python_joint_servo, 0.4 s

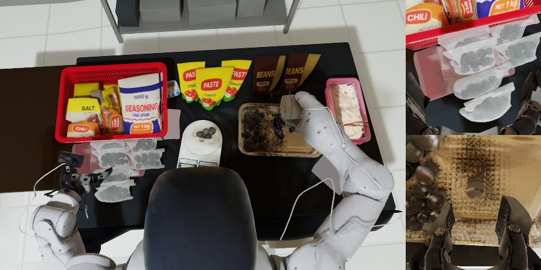R joints -7 -42 -5 -71 2 25 65, 497 -333 68, 10 0 -99, 0 -100 0, 55. L joints 110 -80 -123 -132 50 -30 -59, 355 349 195, 79 -22 -57, -25 -97 3, 120. Camera 75 -24 1262, 32 0 -95, -5 -100 -2
right.servo_j([-0.114, -0.735, -0.085, -1.241, 0.036, 0.437, 1.133])
right.gripper.move(0.055)
left.servo_j([1.914, -1.404, -2.144, -2.309, 0.881, -0.515, -1.037])
left.gripper.move(0.120)

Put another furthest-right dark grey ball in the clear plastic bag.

right.servo_j([-0.183, -0.777, -0.088, -1.168, 0.043, 0.406, 1.056])
right.gripper.move(0.042)
